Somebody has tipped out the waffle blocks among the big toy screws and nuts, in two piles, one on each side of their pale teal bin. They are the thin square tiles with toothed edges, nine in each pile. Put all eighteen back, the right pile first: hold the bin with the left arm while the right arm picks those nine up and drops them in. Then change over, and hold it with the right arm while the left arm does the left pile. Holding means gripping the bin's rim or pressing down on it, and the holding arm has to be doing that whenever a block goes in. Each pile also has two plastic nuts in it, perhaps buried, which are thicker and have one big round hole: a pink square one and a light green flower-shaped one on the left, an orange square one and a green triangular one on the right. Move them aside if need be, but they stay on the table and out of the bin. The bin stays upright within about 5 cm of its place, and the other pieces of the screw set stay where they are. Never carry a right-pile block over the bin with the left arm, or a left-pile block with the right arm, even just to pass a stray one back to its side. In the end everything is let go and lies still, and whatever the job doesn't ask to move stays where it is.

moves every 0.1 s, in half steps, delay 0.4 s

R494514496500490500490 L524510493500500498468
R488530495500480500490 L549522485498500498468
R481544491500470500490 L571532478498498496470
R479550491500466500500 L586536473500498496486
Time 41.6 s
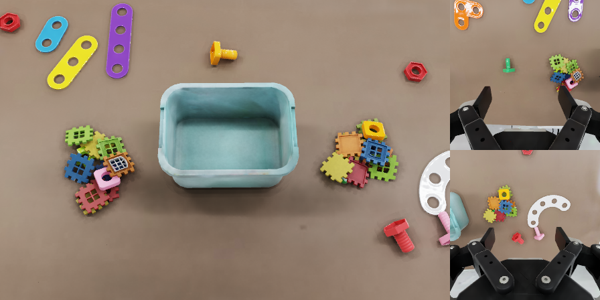C568 R597631340501600503599500485088e596581220 L393636355499600507600501495087e393582230

R477552487500464500500 L592534470502496494500
R477548483502464500500 L592532466501496492500
R477546481502464500500 L588530462501496492500
R477544479504464500500 L586528459501496492500
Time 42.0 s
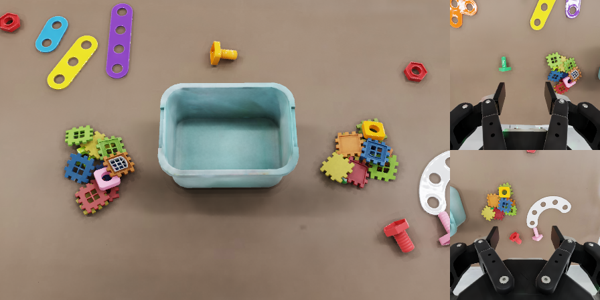C568 R596635340501600502600499494078e596581220 L398639353499600505600501494055e393582230

R477544477504464500500 L586528459501496492500
R478542475504464502500 L586528459501496492500
R478542473504462502500 L586528461501496492500
R478542473504462502500 L586528461501496492500
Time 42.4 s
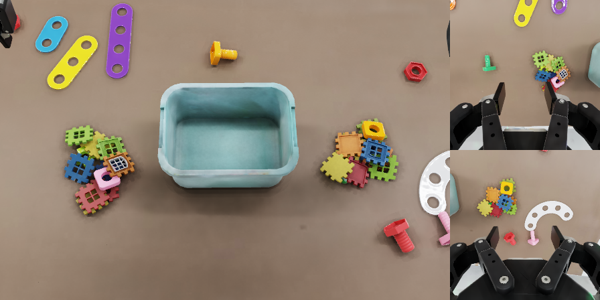C568 R593643339501600500599499511078e596581219 L411646351501600504600500495055e395582229

R476542473504464502500 L586530461501494492500
R476542475504464502500 L586530461501494492500
R474542476502464502500 L584532461501494492500
R476542475502464502500 L582532461501496492500
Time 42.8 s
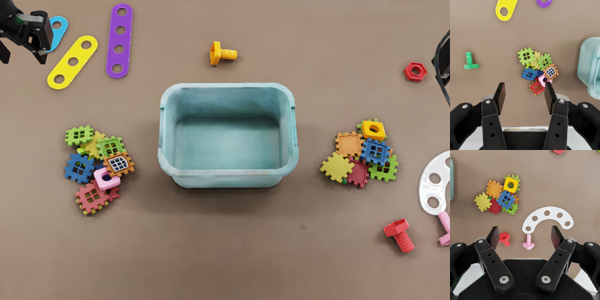C568 R590651338501600500596499528078e595581218 L423651347503600503600498495055e396581228

R476542475502464502500 L580534463501496492500
R477542477504464504500 L580536463501496492500
R477542477504464504500 L580538465499494492500
R475542478504464504500 L580542467499494492500
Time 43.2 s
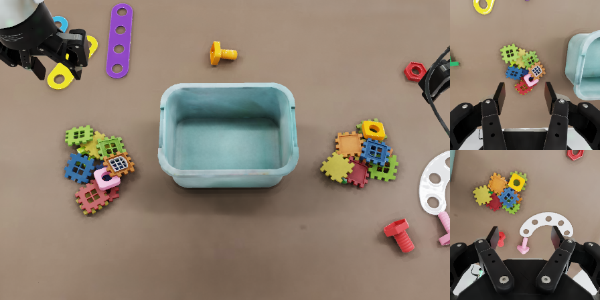C568 R587658336501600499590499545078e595580217 L435657343504600502600496497055e397581227

R474540476504464504500 L578546473499496492500
R472540476504464504500 L577552477499496492500
R479524479504474504500 L555540485500496494500
R481522481502476504500 L549540489498496494500
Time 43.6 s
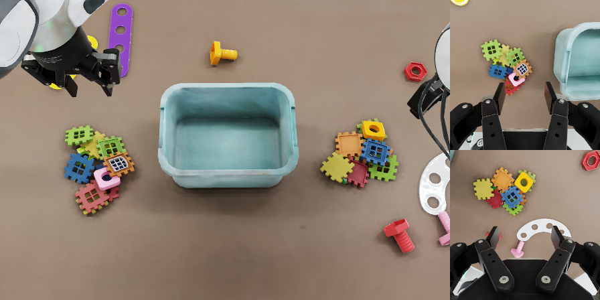C568 R584666335502600499580499560078e595580217 L447663339506600501600494497055e398582227

R483518483502476504500 L546538491498496494500
R483518483504476504500 L546538491498496492500
R485514487504482504500 L538528492500496494500
R485512487504486504500 L532526492500496494500
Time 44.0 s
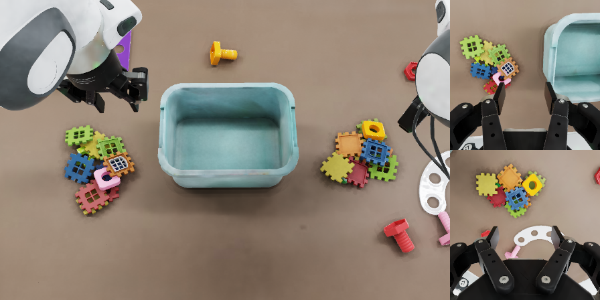C568 R581673333502600499570500571078e594580217 L456669336508600501600492498055e400582228

R487510489502486504500 L528524494500496494500
R487508489502486504500 L526522494500496494500
R489508491502488504500 L526522494500496494500
R489508491504490506500 L524520495500496496500
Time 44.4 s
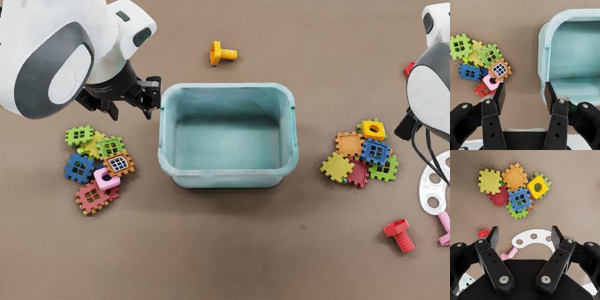C568 R579676332502600498563500578078e594580217 L460675335509600500600491498055e401582230

R488508493504490506500 L524518495500496496500
R488508493504490506500 L524518495500496496500
R487506491502490504500 L524516495500496494500
R488502493502492504500 L520512495500496496500
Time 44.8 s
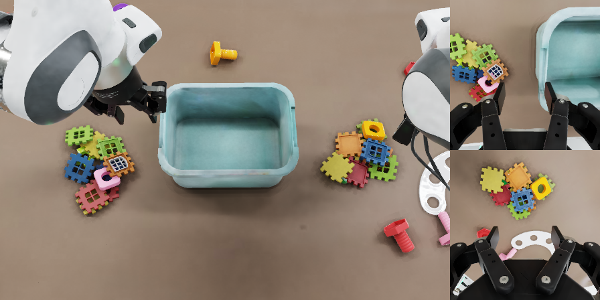C568 R579678331502600498559500581078e594580217 L462678335510600500600490499055e401582231

R490500493502494504500 L518506495500496496500
R492498495502496504500 L516502497
R492498495502496506500 L514500497
R492498495502496506500 L514500497
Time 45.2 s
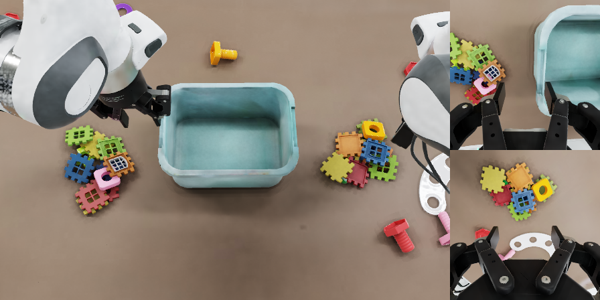C568 R578679331502600498556500583078e594580217 L463680334510599500599490499055e402583232

R492498495502496506500 L514500497
R496498496 L512500497
R498496494 L508500498
R500494494 L504502498
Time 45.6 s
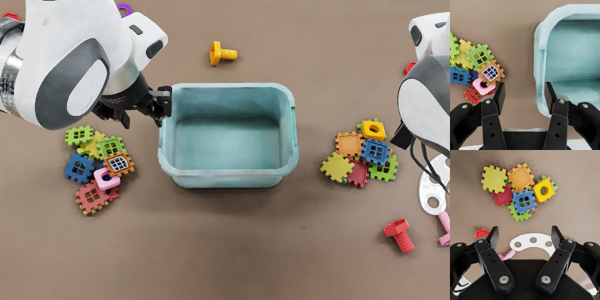C568 R578679331502600498555500583078e594580217 L464681334510599499599490499055e402583232

R502494496
R502496496
R504498498
hold
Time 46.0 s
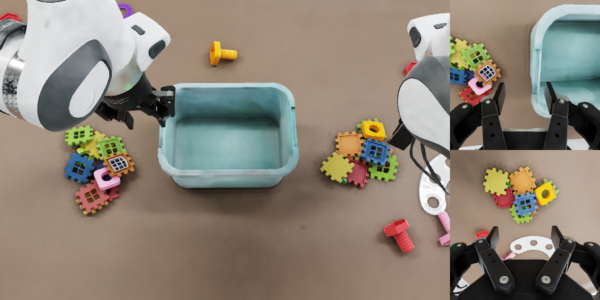C568 R577680331500600499554501584078e594580217 L465681334512599500599488500055e402583232

hold
hold
hold
hold
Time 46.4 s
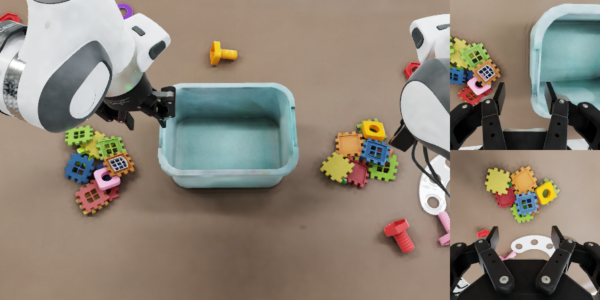C568 R577679330499600500554501584078e594580215 L465681334512599500599488501055e402583232

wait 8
R498510502500516498500 L504500502
R496518502500532498500 L508504503
R496526502500544498500 L510506505
R496534502500550498500 L514510507
R496536502500554498500 L516514507
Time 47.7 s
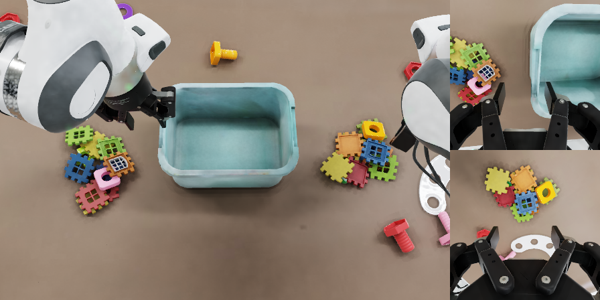C568 R577679330499600500554501584078e594580215 L465681334512599500599488501055e402583232

R498538504500554498500 L517516509
R498536504500554498500 L517516509
R498536504500554498500 L517516511
R498534504498554498500 L517516511
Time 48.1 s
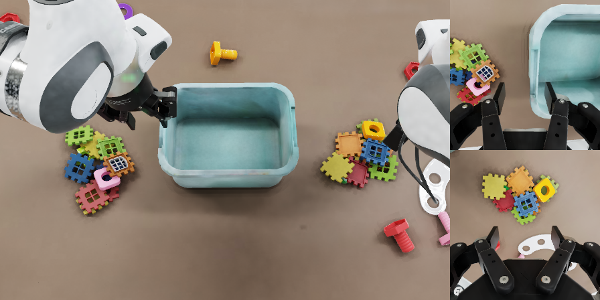C568 R576682330499600500569500572078e594580216 L466682334512599500599488500055e402583233

R498534502498554498500 L517516511
R498534504500554498500 L515518511
R496536504500554498500 L513518511
R496536504500554498500 L513518509
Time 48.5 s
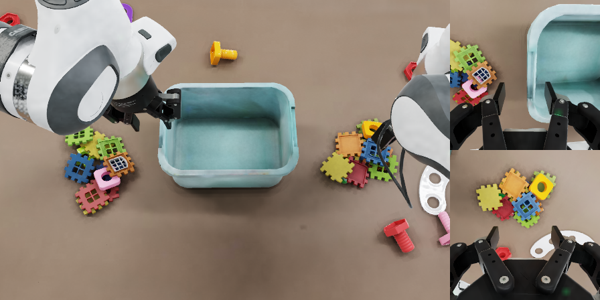C568 R576686329499600500586501551078e594580217 L468684334512599500599488501055e403583234

R498536502500554498500 L511518509
R498534504500554498500 L508518507
R498534504500554498500 L508520507
R498534504498554498500 L506520508
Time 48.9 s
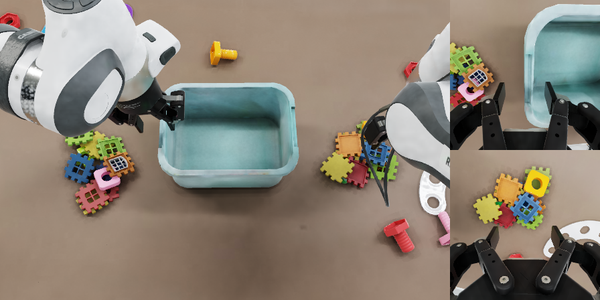C568 R576690329499600500596501527078e593581219 L469686335512599500599488501055e404583236

R498536504498554498500 L506522506
R498536504500554498500 L506522504
R498536506500554498500 L504522504
R500536504500544498500 L504522502
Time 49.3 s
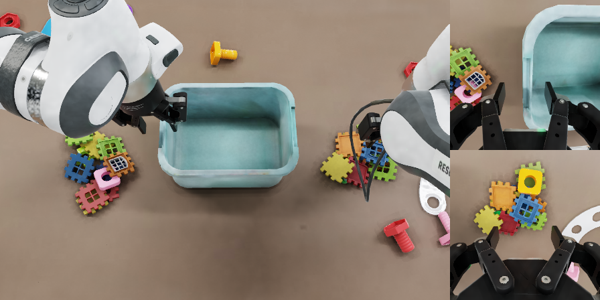C568 R575695329499600500600501501078e593581220 L470688335513599500599487501055e404584237

R500536504500536496500 L504522502
R500536504500522496500 L504522502
R500536504500514496500 L504524502
R500536506500508496500 L502518504502500502479
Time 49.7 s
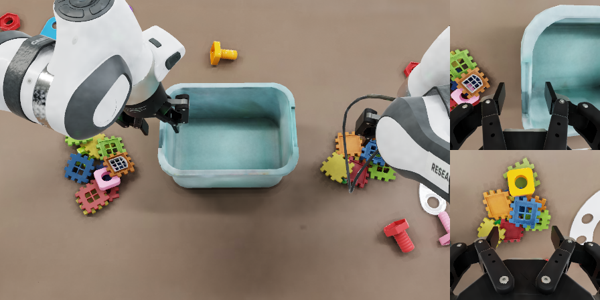C568 R575699329499600500597501475078e593581222 L470691335513599499599487501055e405584238

R502536506500506496500 L502514504502500502479
R502536506 L500508502500500502481
R502532506 L500506502
R500530504 L500504502
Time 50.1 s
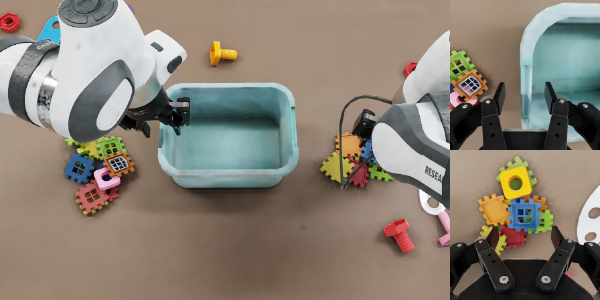C568 R575703329498600500594502465078e593582225 L471693335513599499599487501055e405585239

R500526504 L500504502
R500526504 L500504502500502502465
R502526504 L500504502500502502465
R502524504 L500502504500502502466
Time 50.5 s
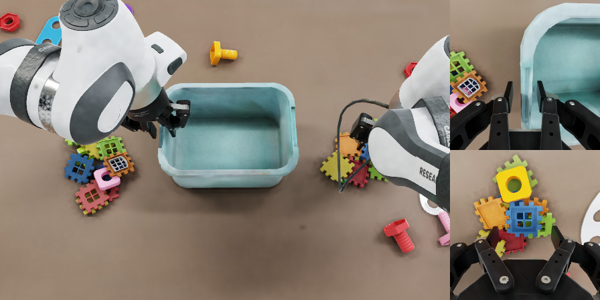C568 R575707329498600500593502464078e592583227 L471694335513599500599487501035e405585240

R502518506 L498500504502500502483
R502512506 L498500504502500502486
R502508506 L498500504502500502486
R502508506 L496500504502500502486
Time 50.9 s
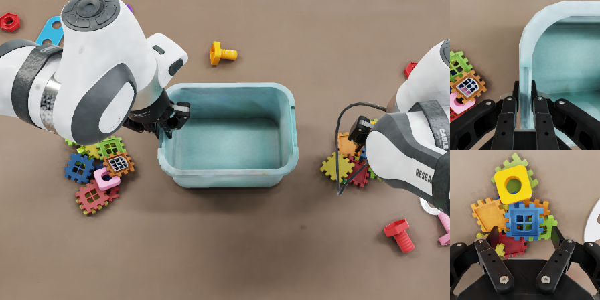C568 R575710329498600500593502464078e592583228 L471695335513599499599487501016e406585240

R502508506 L496500504
R502508506 L496500504
R502506504 L496500504
R500502504 L498500504
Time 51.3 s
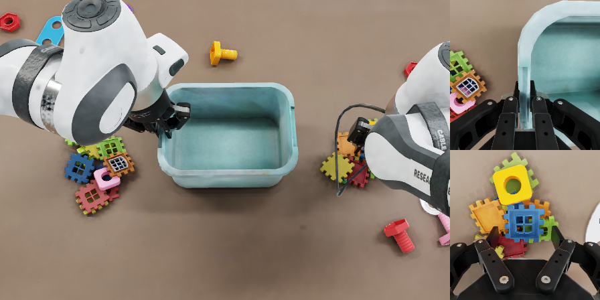C568 R575711329498600500593502464078e592583229 L471694335513599500599487501014e406585240

L498500504
R498498504
R498496504
R498498504
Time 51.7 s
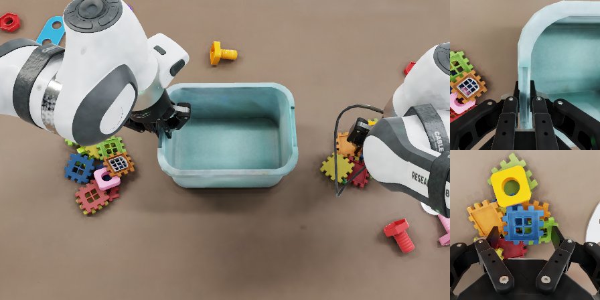C568 R575712329500600500593500463078e592583230 L471695335512599500599488501014e406585240

hold
hold
hold
hold
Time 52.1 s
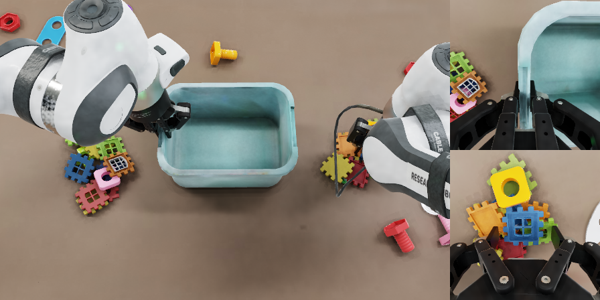C568 R575712329500600500593500463078e592584230 L471695335512599500599488501014e406585240

hold
hold
hold
R502500498500500500480
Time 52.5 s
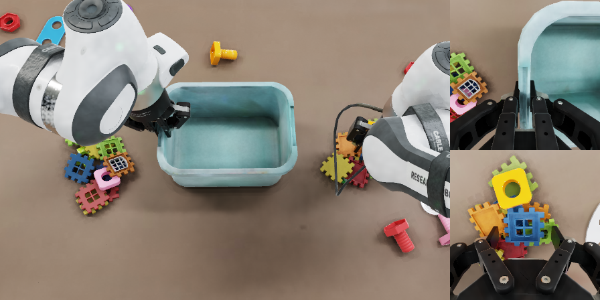C568 R575712330500600500593500463078e592584230 L471695336512599501599488501014e406585240

R502500498498500500480
R502500498498500500460
R502500498498500500475
R502502496498500500479
R504504494498500500484
R504494494498500500484
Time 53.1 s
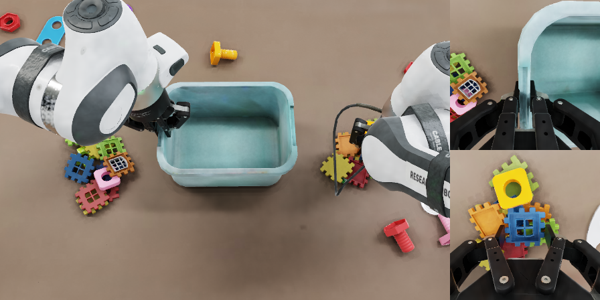C568 R575712330500600500593500463059e592584230 L471695336512599501599488501014e406585240

R504484494498500500484
R506448496498500502490
R508414499500500506490
R512382503503500512490
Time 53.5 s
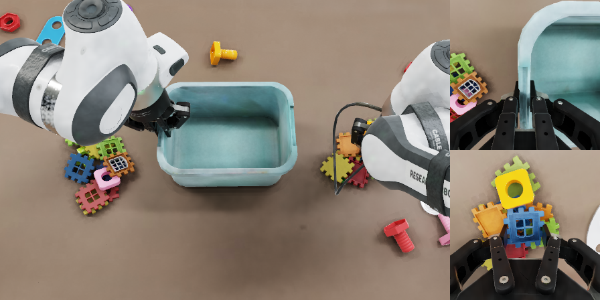C568 R574712330500600500593500463051e592584230 L471695336512599501599488501014e406585240

R514362501503498518490
R516356497503496524490
R518358497504496526490
R518362497504496526490
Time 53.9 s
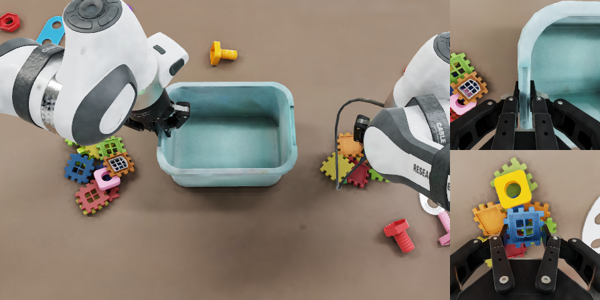C568 R575708331500600498593499462051e592583229 L471695336512599501599488501014e406585240

R516368499504496526490
R508404498503496520490
R498440496505496516490
R492470495505496512490
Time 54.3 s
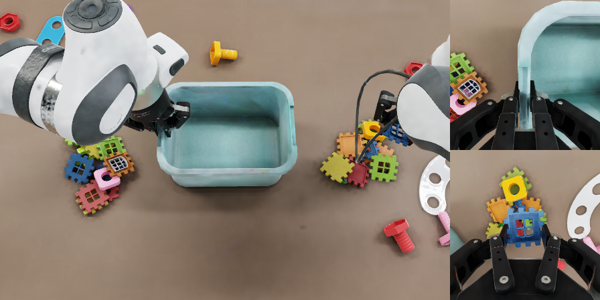C568 R579689332493600498592506462051e594581222 L471695336512599501599488501014e406585240

R487486491503496510490
R487488491502496508490
R489488491502496508490
R492488493502496506490
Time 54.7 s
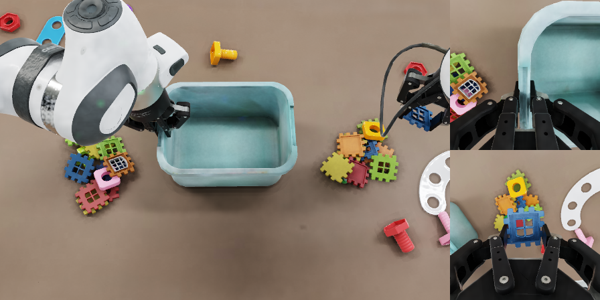C568 R582676333486599499591512461051e595580217 L471695336512599501599488501014e406585240

R496488492502498504490
R499490492
R499494492
R499500492
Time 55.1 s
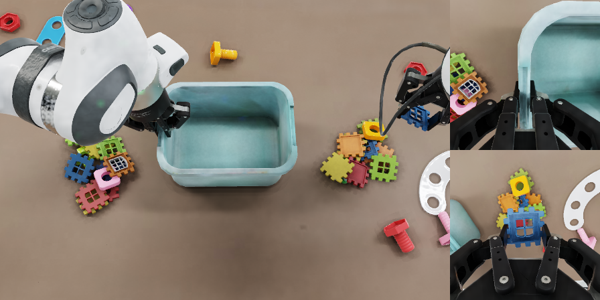C568 R580676333484599499591514462051e595580217 L471695336512599501599488501014e406585240

R500504494
R498506496
R500504500
R500502504
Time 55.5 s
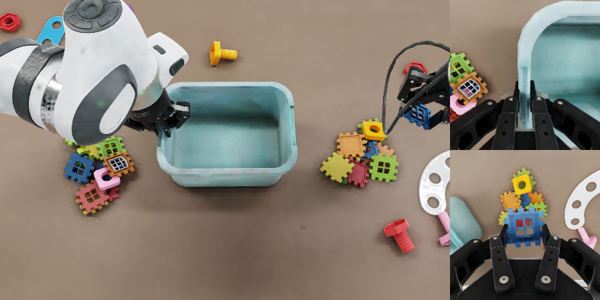C568 R580674332483598500592516463052e596580216 L471695336512599501599488501014e406585240

R500500504
R500500506
R500500506
R500500506
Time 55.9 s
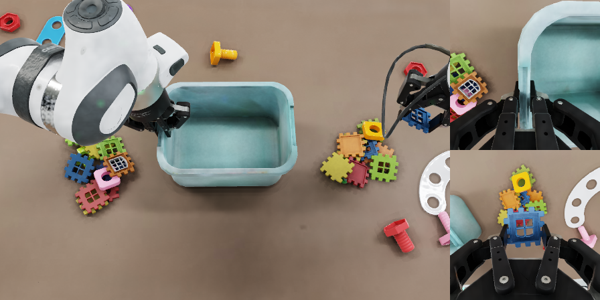C568 R580675331483598499592516463052e595580215 L471695336512599501599488501014e406585240

R500500506
R500500504
R500500504
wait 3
R470504504502488498490
R440506504504478496490
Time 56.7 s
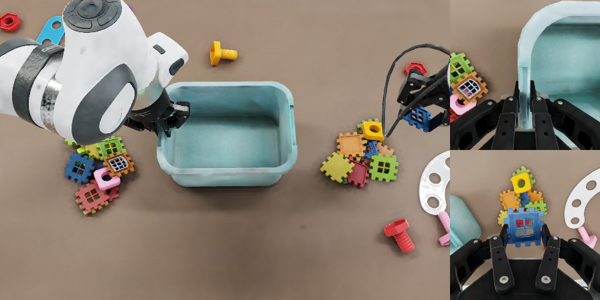C568 R580675332483598500592516463051e595580215 L471695336512599500599488501014e406585240

R424506505504472496490
R412510508504468494490
R410512510503466492490
R421514513503468492490
R421514519503466490490
R421514523503464488490
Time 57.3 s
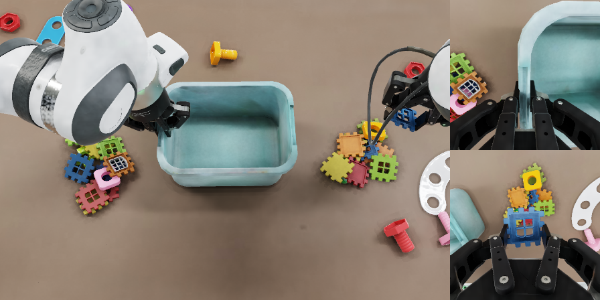C568 R572674331483599500594516471051e594580215 L471695336512599500599488501014e406585240

R428514527503466488490
R422514527503464488490
R418514529503462488490
R424514529503466488490
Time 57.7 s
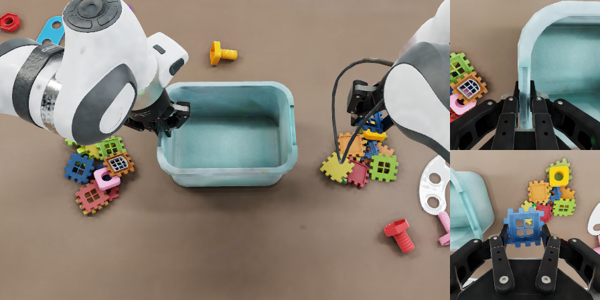C568 R558675330485599500598515487051e592580216 L471695336512599500599488501014e406585240

R418514529503464488490
R416514529501464488490
R420514529501466488490
R418514529501464488490
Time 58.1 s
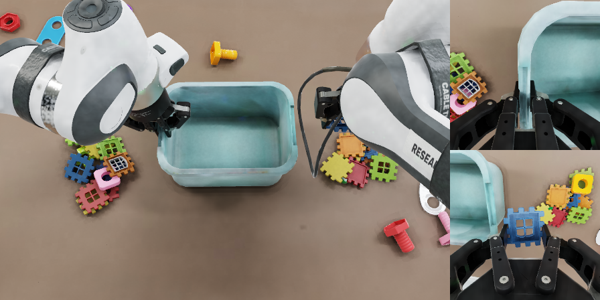C568 R546676331488599500599512504051e590581220 L471695336512599500599488501014e406585240

R416514527499464488490
R421512525499466488490
R419516523499464486490
R415520523499464486490
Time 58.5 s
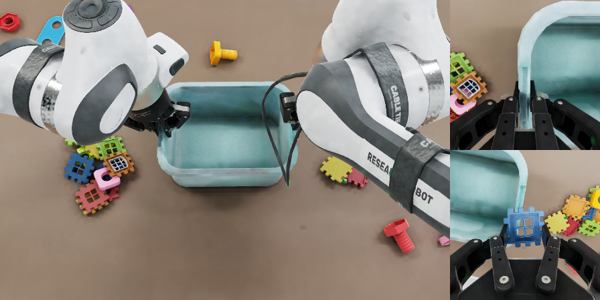C568 R533677332491600501598508520051e587583225 L471695336512599500599488501014e406585240

R423520523497466486490
R431544522497474488490
R441564524497482488490
R455570523497486490490
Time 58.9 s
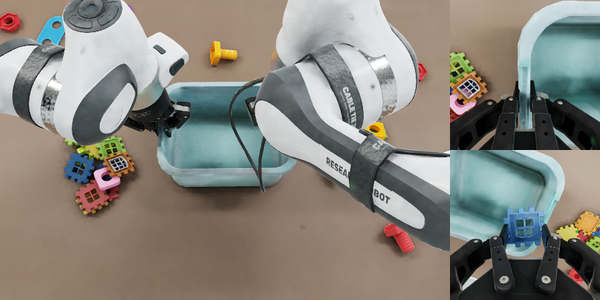C568 R520678333494600501593505536051e583585231 L471695336512599500599488501014e406585240

R471586524498492492490
R481594523500494494490
R491592523502496494490
R497576518504498494490
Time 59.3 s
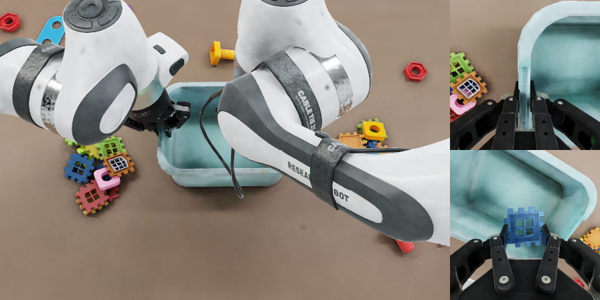C568 R510683333496600500588503547051e579588237 L471695336512599500599488501014e406585240

R501558512503498492490
R503538510503498492519
R502522508503498492519
R502474508504500494519
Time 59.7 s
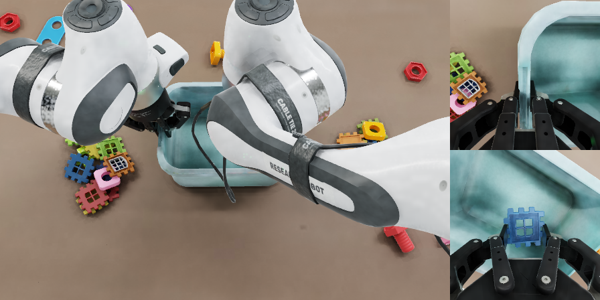C568 R507694335497600498587504549051e577592243 L471695336512599500599488501014e406585240

R502432508504500494510
R520398505504492494500
R540376496501482492500
R567400488499472492507
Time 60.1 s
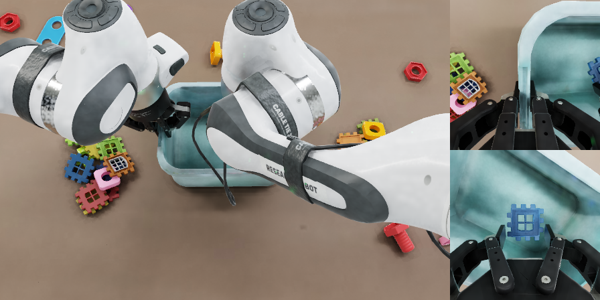C568 R506699335497600498587504549065e576593245 L471695336512599500599488501014e406585240

R589434482500468494507
R591468480498470496506
R597494474496470496500
R600504470496470496500
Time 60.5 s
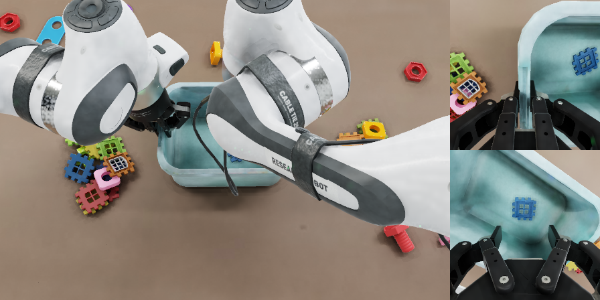C568 R508686336498600501584501554070e578591241 L471695336512599500599488501014e406585240

R594504470496472496500
R598502470498470498500
R600498472500468498500
R595498474500470500500
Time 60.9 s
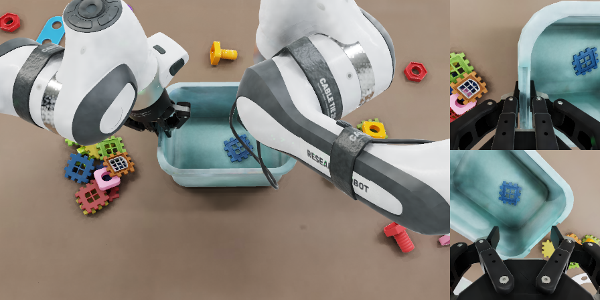C568 R520679336499600501575500566077e582587235 L471695336512599500599488501014e406585240

R597498474500470500500
R598498472500470500500
R591498474502472500500
R593498474502470500500
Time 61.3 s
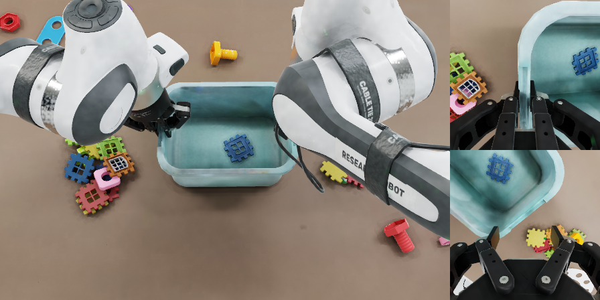C568 R534679334500600499564501577077e586584229 L471695336512599500599488501014e406585240

R595498474502468500500
R591498474500470502500
R593498474500470502500
R591496474500470502500
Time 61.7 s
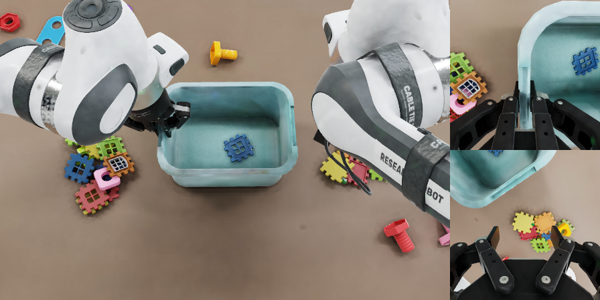C568 R547678332500600499551500586077e589582223 L471695336512599500599488501014e406585240

R585496477500472500500
R559496480500480502500
R549498481500482502500
R541498483500484502500
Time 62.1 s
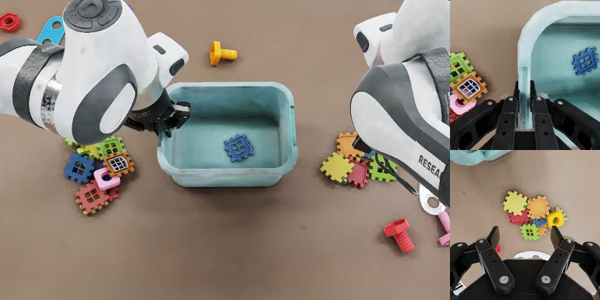C568 R561678329500600499537501593077e591581218 L471695336512599500599488501014e406585240

R541500483500484500500
R539498486502488500500
R535498488502490500500
R531498488502490500500
